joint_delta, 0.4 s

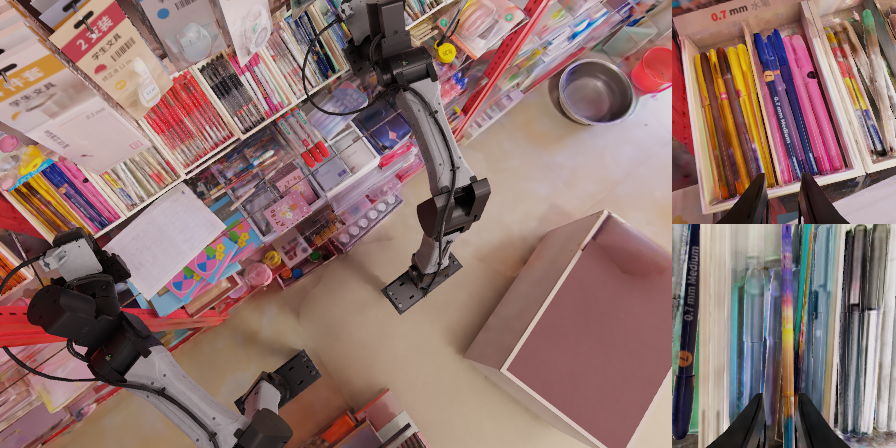R joints -16 105 113 -47 -5 -17, 493 -359 68, 76 -14 -63, -3 -98 17, 17. L joints 16 79 79 -22 20 19, 428 297 100, 93 -8 -36, -15 -97 -19, 18. Camera 62 7 802, 18 -13 -98, -59 -81 0

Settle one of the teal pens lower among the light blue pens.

R495508523481506497501 L500500500500500500499
